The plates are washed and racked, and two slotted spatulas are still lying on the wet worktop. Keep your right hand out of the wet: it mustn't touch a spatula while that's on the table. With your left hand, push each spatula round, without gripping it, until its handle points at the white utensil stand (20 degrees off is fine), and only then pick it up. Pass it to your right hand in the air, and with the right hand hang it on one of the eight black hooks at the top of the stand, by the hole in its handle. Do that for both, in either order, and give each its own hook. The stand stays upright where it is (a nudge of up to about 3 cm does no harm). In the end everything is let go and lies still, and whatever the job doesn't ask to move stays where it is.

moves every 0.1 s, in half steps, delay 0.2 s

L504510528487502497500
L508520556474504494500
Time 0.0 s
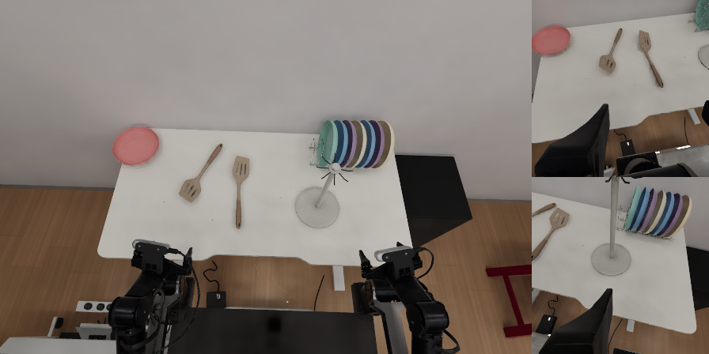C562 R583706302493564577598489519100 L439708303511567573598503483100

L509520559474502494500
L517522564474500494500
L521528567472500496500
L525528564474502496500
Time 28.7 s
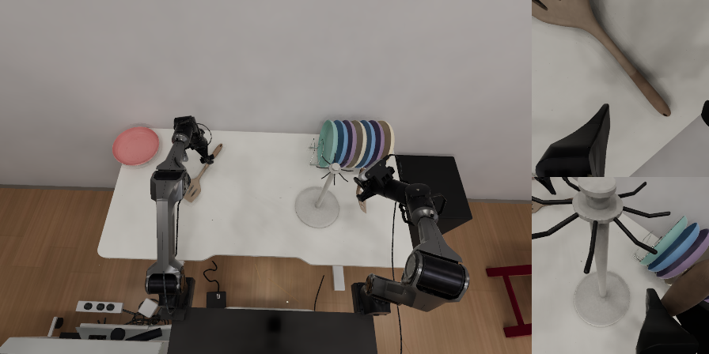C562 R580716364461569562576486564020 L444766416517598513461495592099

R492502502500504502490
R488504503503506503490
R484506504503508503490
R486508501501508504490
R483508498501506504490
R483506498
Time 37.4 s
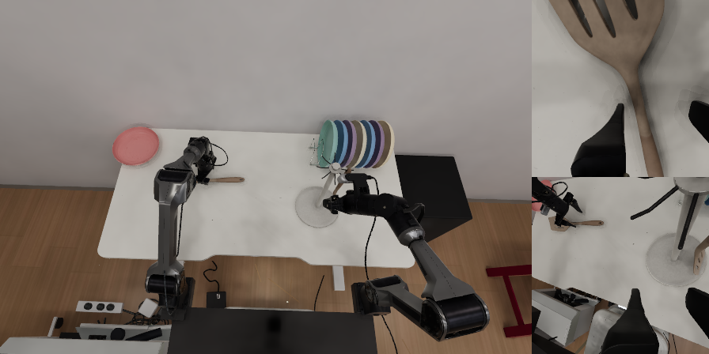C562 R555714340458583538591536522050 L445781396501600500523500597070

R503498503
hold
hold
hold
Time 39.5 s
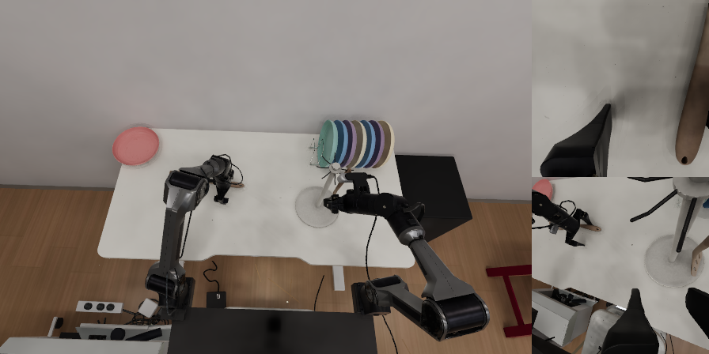C562 R556714341459583538591534523050 L461783380501600501516499599090

L461494525500502500490
L463494527500504500494
L473496518
L476496514498502498489
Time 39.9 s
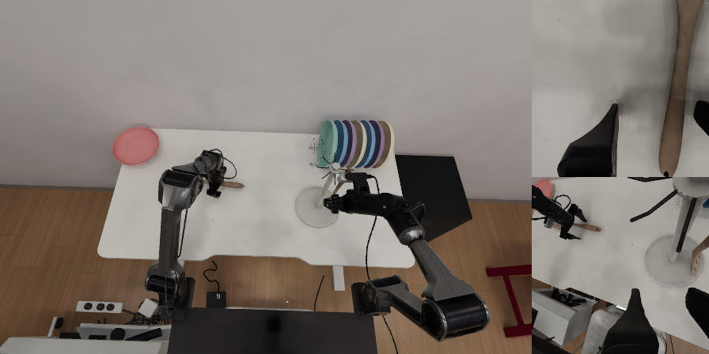C562 R556714341459583538591534523050 L455782385501600501517499599081

L480498511498502498490
L482498512498502498495
L486498509
L488498509
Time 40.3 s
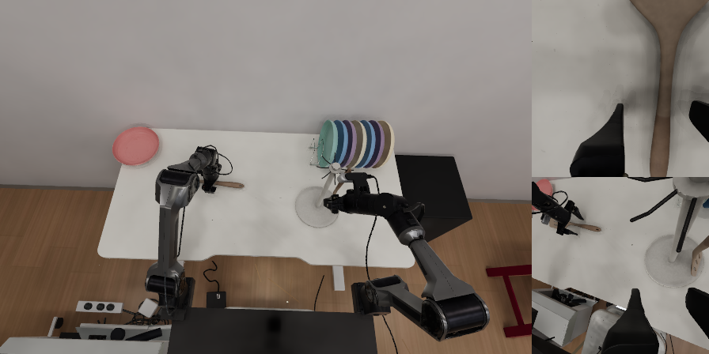C562 R556714341459583538591534523050 L451782387500600501518499598071

L490498509
L490498509
L490498509
L495498505
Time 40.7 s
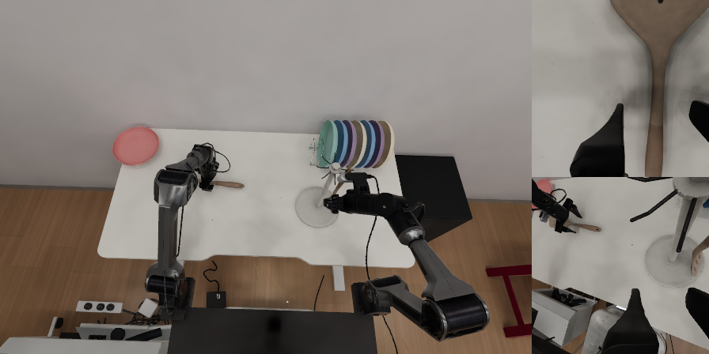C562 R556714341459583538591534523050 L448781389500600500518500598071

hold
hold
L503502497
L503502497
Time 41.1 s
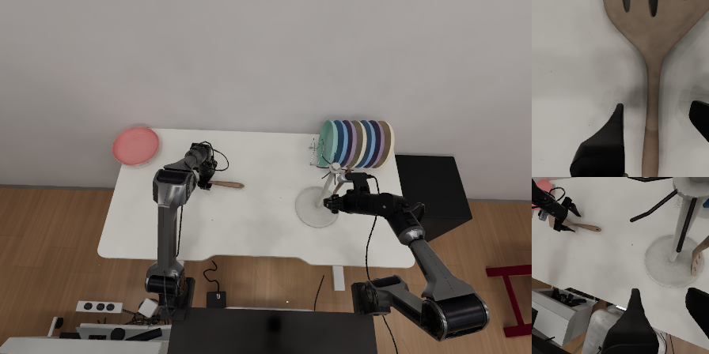C562 R556714341459583538591534523050 L447781390500600500518500598071

L504502499
hold
hold
hold
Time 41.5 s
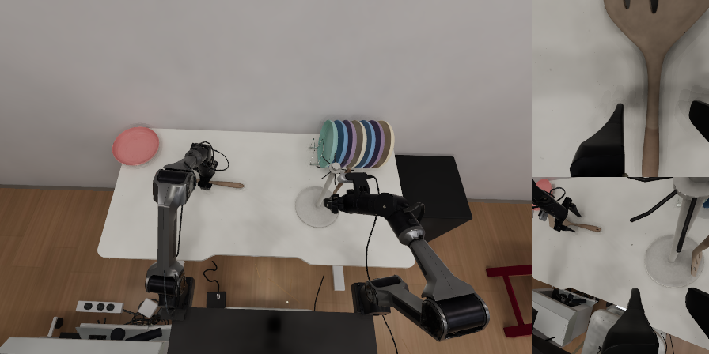C562 R556714341459583538591534523050 L447781390501600500518500598071

hold
L500506498502498502481
L502512498502496500481
L503516497500494500490
